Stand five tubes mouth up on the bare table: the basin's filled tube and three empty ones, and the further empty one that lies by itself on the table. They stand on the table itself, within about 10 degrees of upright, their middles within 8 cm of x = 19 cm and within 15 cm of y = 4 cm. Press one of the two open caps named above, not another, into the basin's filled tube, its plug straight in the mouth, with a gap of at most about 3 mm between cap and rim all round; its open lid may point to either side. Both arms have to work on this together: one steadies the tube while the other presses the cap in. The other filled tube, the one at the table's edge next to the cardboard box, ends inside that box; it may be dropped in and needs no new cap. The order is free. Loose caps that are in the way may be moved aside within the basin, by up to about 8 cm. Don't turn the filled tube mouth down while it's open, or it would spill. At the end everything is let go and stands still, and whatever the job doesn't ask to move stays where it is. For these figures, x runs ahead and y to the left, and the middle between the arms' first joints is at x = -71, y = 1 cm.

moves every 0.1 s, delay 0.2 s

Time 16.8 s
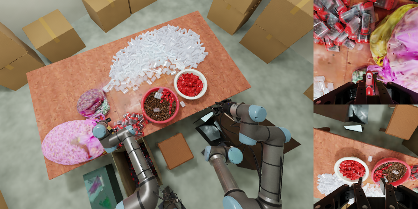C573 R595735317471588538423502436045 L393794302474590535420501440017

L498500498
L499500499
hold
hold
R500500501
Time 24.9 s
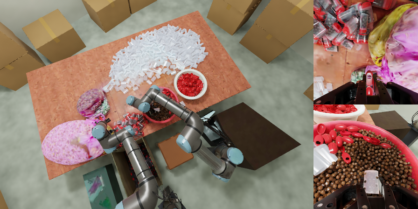C573 R499821333562579496517482403037 L392794301474590535420501440017

R479441494489501521490
R475435491487501525490
R472433490486501528490
R470432489485501530490
R469431489485501531490
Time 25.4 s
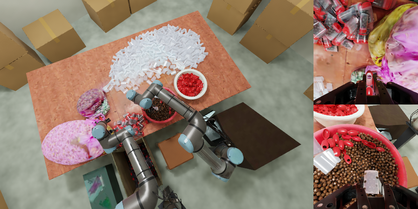C573 R495806332549586489520477405037 L392794301474590535420501440017

R469430489485501531490
R469430489485502531490
R469430489485502531490
R477446491488501523490
R484463494492501516490
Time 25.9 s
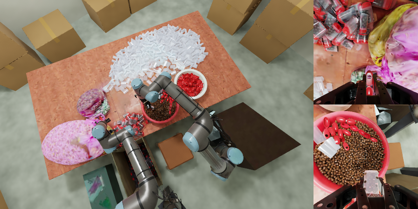C573 R485786329520595474527469409037 L392794301474590535420501440017

R491478497495500509490
R496489498498500505490
R498494499
R499497500
hold
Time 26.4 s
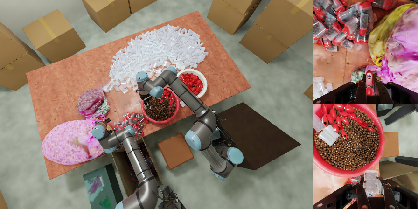C573 R481774327504594466531467411037 L392794301474590535420501440017

hold
R494506502499500501490
R478519506498500506490
R454538511496499513490
R426560518495498522490
R403579522493496530490
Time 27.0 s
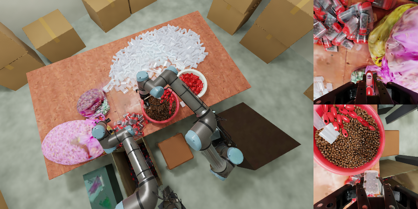C573 R478776328500594465533467411037 L392794301474590535420501440017

R418566519494497526490
R409575520494495531490
R404580519494494535490
R423565514495495529490
R420571513495494533490
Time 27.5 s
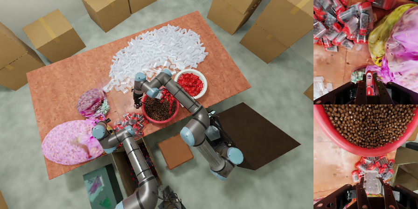C573 R454794333477589460543472414037 L392794301474590535420501440017

R423572510495493535490
R425574507496492538490
R434571503497491538490
R448561500497492534490
R464546498498493526490
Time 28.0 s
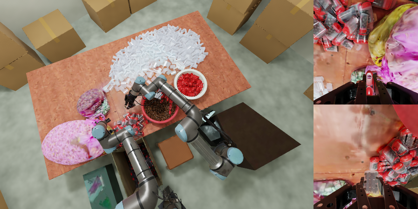C573 R430815338451573453557487419037 L392794301474590535420501440017

R478531497499495517490
R488519498499497510490
R494512498500499505490
R497508499
R499506499
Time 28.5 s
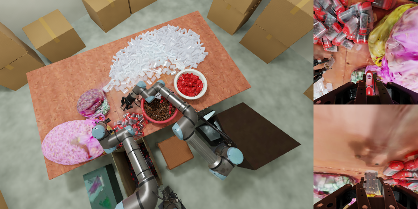C573 R418827337436558449564501423037 L392794301474590535420501440017

R500506499
R500504499
R500503499
hold
hold
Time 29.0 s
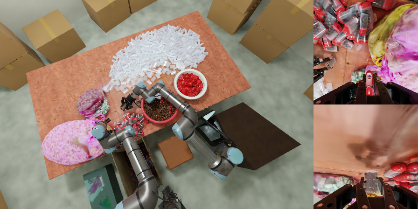C573 R418828337436557449563502423037 L392794301474590535420501440017

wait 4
R500500501
R500500501
R500501501
R500503501
R500504501
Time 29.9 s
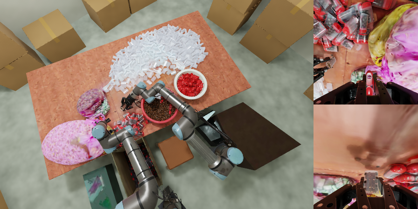C573 R418829337436557449563502423037 L392794301474590535420501440017

R500504500
R500503500
R500503500
R500504500
R500504500
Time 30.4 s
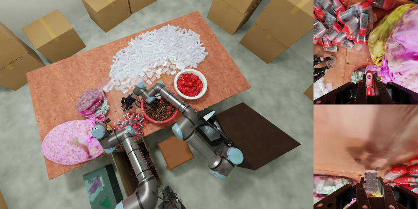C573 R418830337436557449563502423037 L392794301474590535420501440017

R500505500
R500505500
R500505500
R500504500
R500504500
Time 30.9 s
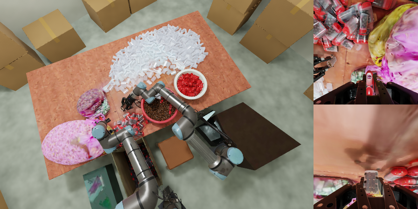C573 R418831337436557449563502423037 L392794301474590535420501440017

R500504500
R501504500
R500500500
hold
R500499500
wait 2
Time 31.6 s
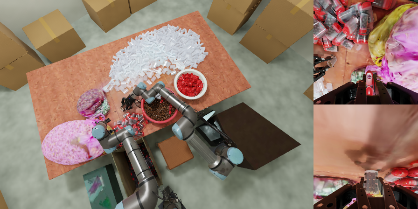C573 R418831337436557449563502423037 L392794301474590535420501440017

L513510525500498500490
L546532578500494500490
L583556628500490500490
L578552617500491500490
L563541589500493500490
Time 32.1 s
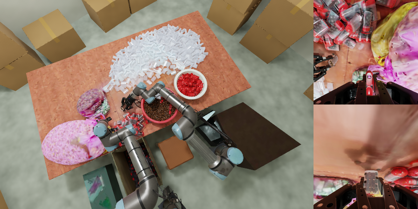C573 R418831337436557449563502423037 L395797308473590535421501438017

L559536574500494501490
L541524549500497501490
L529517533
L518510520
L509506510
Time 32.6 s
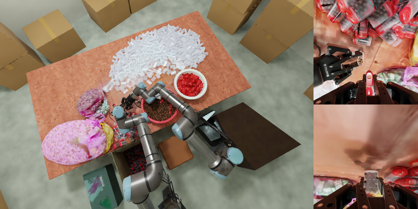C573 R418831337436557449563502423037 L414809335471590533426500433017

L505503505
L503502503
L502501501
L501501501
hold
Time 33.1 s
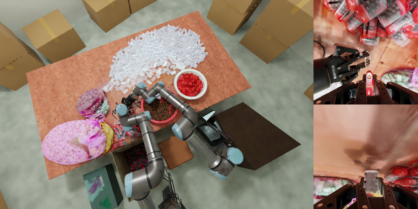C573 R418831337436557449563502423037 L418811339470590533426500433017

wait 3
L499504499
R500501500 L500508499500499500490
L500511499
L500513499
L501513499
L501513499500499500490
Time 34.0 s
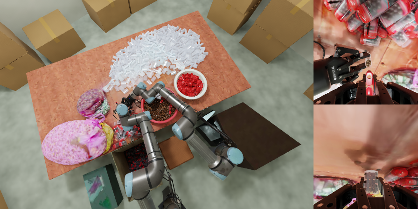C573 R418831337436557449563502423037 L418813339470590533427500432017

L501512499
L501511499
L501510499
L501509500
L501508500500499500490
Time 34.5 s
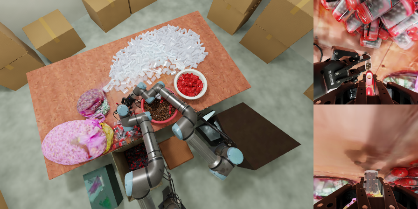C573 R418831337436557449563502423037 L418816338470590532427500432017

L501508500
L501507500
L501507500
L501506500
L501506500
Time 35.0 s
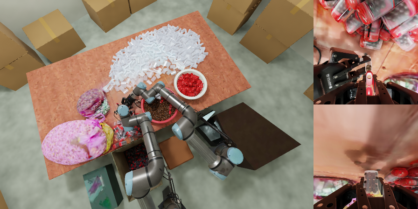C573 R418831337436557449563502423037 L418818338469590532428500431017

L501505500
L500505500
L500505500
L500505500
L500505499
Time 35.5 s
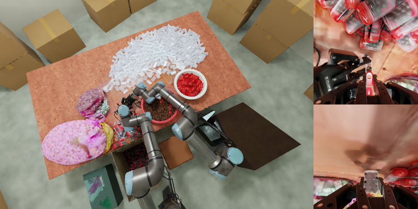C573 R418831337436557449563502423037 L418819338469590532428500431017

L500505499
L500505499
L500505500
L500504500
L500503500
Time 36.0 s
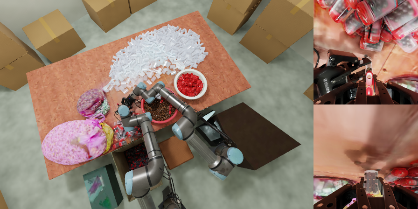C573 R418831337436557449563502423037 L418821338469590532428500431017

L500502500
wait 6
L500501500
L499502500
L499502501
L499503501
L498503501
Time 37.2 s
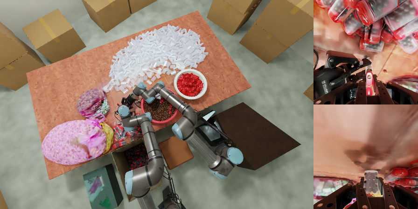C573 R418831337436557449563502423037 L418822338469590532428500431017

L498502501
L498500501
hold
hold
hold
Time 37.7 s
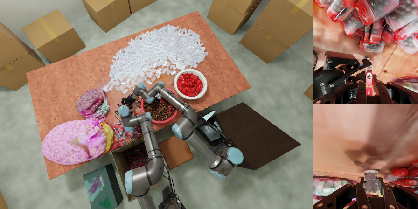C573 R418831337436557449563502423037 L418823339469590532428500431017

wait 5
L500503500
L500504500500499499490
L499505501
L499505501
L499505501
L500505500
L500504500
L500503500
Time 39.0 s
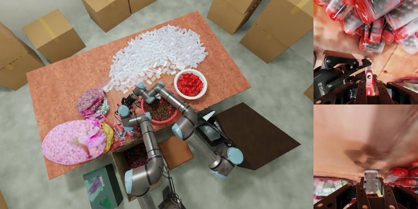C573 R418831337436557449563502423037 L417824339470590532428501431017

hold
L501502499
L502501498
L502501498
L503500497
L503500497
L504500497
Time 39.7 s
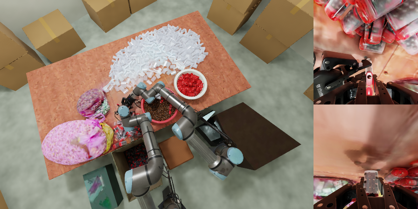C573 R418831337436557449563502423037 L417824339470590532428501430017

L503501498
L503501498498500499490
L502501499497500497490
L502502499495500496490
L501502500494500495490
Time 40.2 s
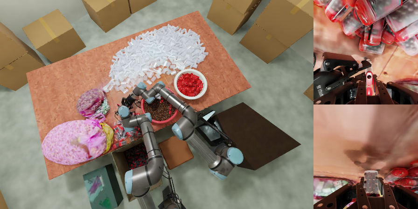C573 R418832337436557449563502423036 L418824338470590532428501430017

L501502500494500494490
L501502500494500494490
L501503501494500494490
L501503501494500494490
L501503501494501494490
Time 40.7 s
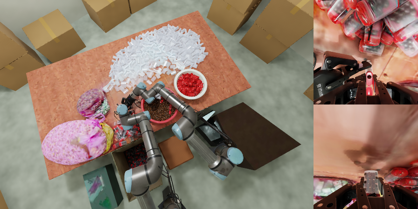C573 R418832337436557449563502423036 L418825338474593527428500430017

L501504501494501494490
L500505500495501495490
L500505500496500496490
L500505500497500497490
L500505500
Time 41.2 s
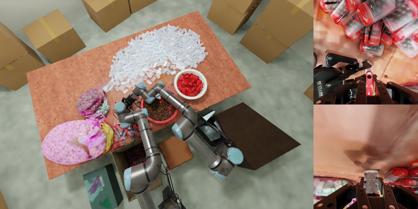C573 R418832337436557449563502423036 L418825338480595522428501430017

L500505499
L500504499
L500504499
L500504499
L500504499
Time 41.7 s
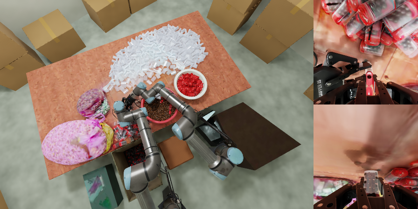C573 R418832337436557449563502423036 L418825339481596520428501430017

L500504499
L500502499499500500514
L500499500499500500510
L500499499499500500510
L500499499499500500510
L500497499
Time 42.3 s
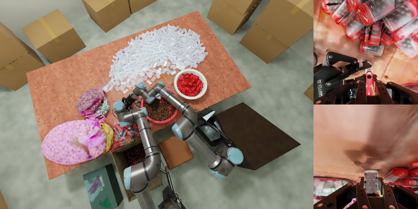C573 R418832337436557449563502423036 L418825339482596520428501430021

L500494500
L500494500
L500495501
L500495501
L500495501
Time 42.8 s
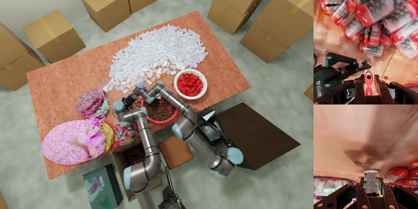C573 R418832337436557449563502423036 L418825338482596519428500430027

L500496501
L500496501
L500497501
hold
hold
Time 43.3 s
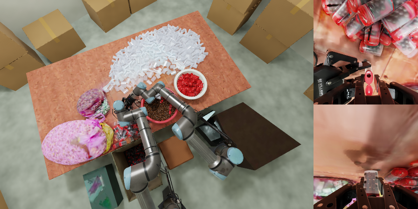C573 R418832337436557449563502423036 L418824338482596519428500430027

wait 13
L500502499
L500503499
L500504499
L500503500
hold
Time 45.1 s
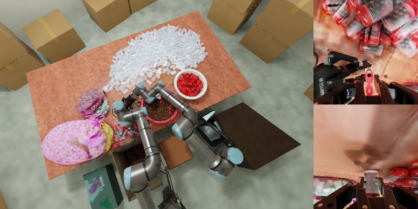C573 R418832337436557449563502423036 L418824338482596519428500430027

L500501500500500500473
L500501500500500500473
L500501500500500500473
hold
L500501500500500500483
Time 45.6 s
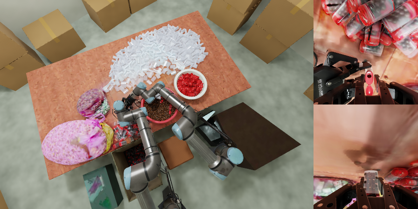C573 R418832337436557449563502423036 L418825338482596519428500430017

L500502500500500500483
L500502500500500500483
L500502500
L500502500
L500502500
L500502500
L500502499
L500502499
L500502499
L500502499500500500517
L500501499500500500517
L500501499500500500517
L500501499500500500517
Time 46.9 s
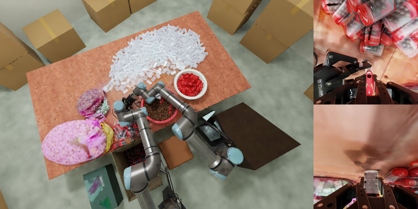C573 R418832337436557449563502423036 L418825339482596520428501430017

L500489499500500500509
L501478499
L504466491500500500507
L506456484500501500507
L511451467499502500523
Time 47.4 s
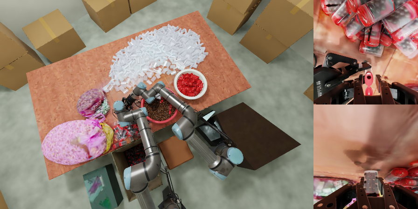C573 R418832337436557449563502423036 L418823338482596519428500430034

L515451452498503501522
L518450440497504501532
L519449433497504501531
L520449429497504501532
L521449427497504501531
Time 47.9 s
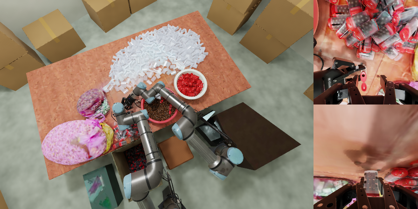C573 R418832337436557449563502423036 L421811328482597518427499432056

L515460443497503501517
L510472460498502501515
L505483477
L502491488
L501495494
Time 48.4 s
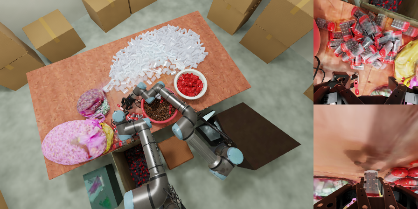C573 R418832337436557449563502423036 L427798310482597516424497435087

L500496497
L500497498
L499498499
hold
hold
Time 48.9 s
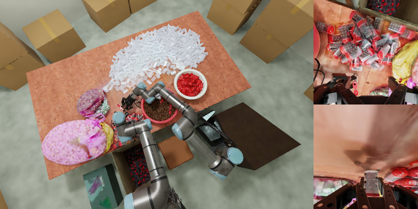C573 R418832337436557449563502423036 L427797307481597516424496435088

L498509492498502500500
L495529469494508501500
L492556436487516503500
L491580402481524503500
L493570413483521503500
L497576396481524502500
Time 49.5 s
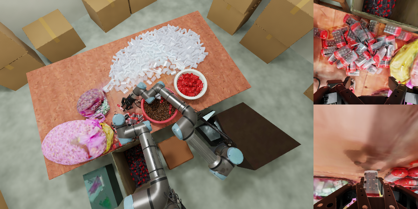C573 R418832337436557449563502423036 L425805298481598511419491442088

L501572394481523500500
L502555415485518500500
L503545428488515499500
L502528454492510499500
L502517472495506500500
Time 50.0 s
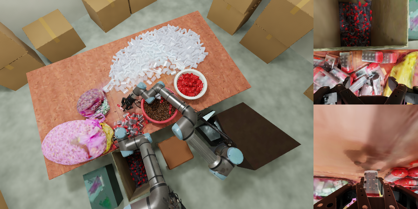C573 R418832337436557449563502423036 L424824271480598498409481463088

L501509485497503500500
L500505493
L500502497
hold
hold
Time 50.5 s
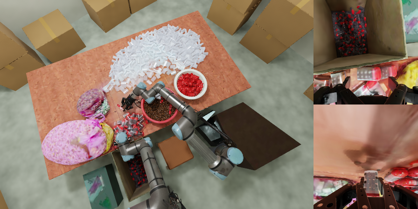C573 R418832337436557449563502423036 L425829262480598493407479470088

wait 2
L500503500501500500490
L499505499501499500490
L499507498500499500490
L499508497
L499509497
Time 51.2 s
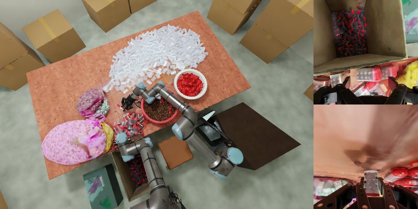C573 R418832337436557449563502423036 L425830262480598494407479470083

L499509497
L499509498
L499508498
L499508498500499500500
L499507498
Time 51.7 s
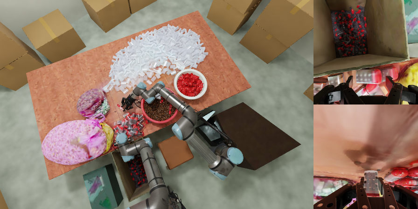C573 R418832337436557449563502423036 L424832261480598493407479469078

L499507499
L499506499
L500506499
L500505499
L500505499
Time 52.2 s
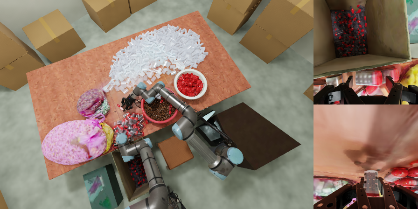C573 R418832337436557449563502423036 L424834261480598493407479469078

L499505499
L499506499
L499506499
L499506500
L499506500
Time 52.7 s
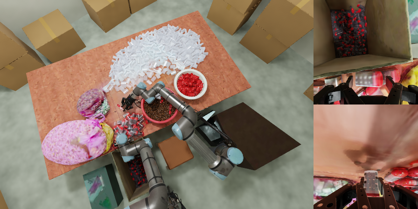C573 R418832337436557449563502423036 L424835261480598493407479468078

L499505500
L500504500
L500503500
L500502499
hold
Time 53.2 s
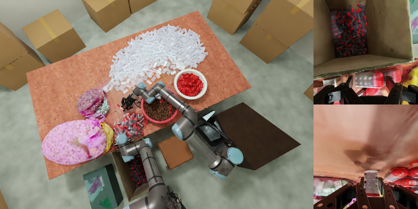C573 R418832337436557449563502423036 L424836261480598493407479468078

L500501499500500500472
L500501500500500500472
L500500500500500500472
hold
L500500500500500500486
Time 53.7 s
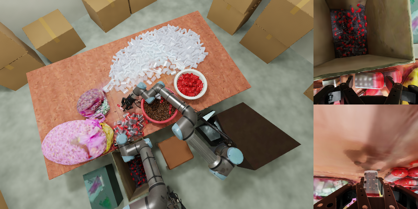C573 R418832337436557449563502423036 L424836260480598493407479468071

L500500500500500500486
L500500500500500500486
hold
L500485500
L500471499
L505459493
L509450488
L517450477
L525452468
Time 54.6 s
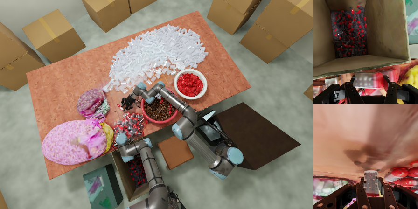C573 R418832337436557449563502423036 L424832260480598493407479468064

L522465472
L517476479
L510486488
L506492494
L503495498
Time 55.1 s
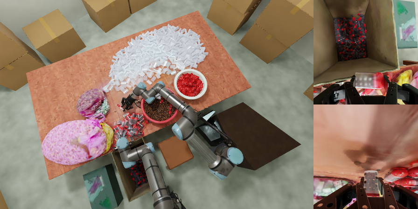C573 R418832337436557449563502423036 L429820252480598493407479468064

L502497499
hold
hold
hold
L499501501
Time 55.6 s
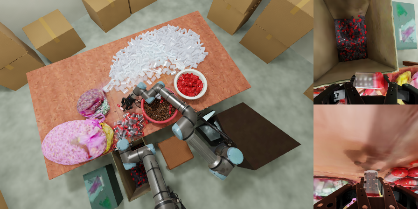C573 R418832337436557449563502423036 L430818251480598493407479468064

L499501501
L499501501
L499501501
hold
L504504495
L515513481
L529524462
L541533445
L546537436
L541532442
L530523457
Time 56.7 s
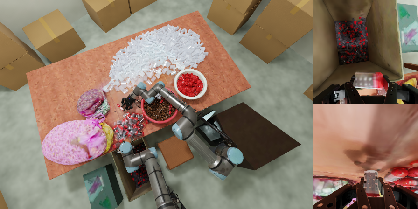C573 R418832337436557449563502423036 L436823244480598493407479468064

L519514472
L510507485
L505503492
L503501496
L502500498
